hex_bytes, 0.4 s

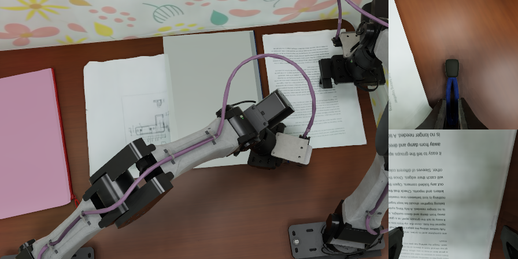R 349 991 377, -6 100 0, 99 6 9, 89. L 204 1003 197, 58 79 -19, -29 -2 -96, 10. Camera 1018, 0 97 25, 100 0 0

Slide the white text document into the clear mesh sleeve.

7F58058097FF8088000007FB7FE7FB800800800FFF
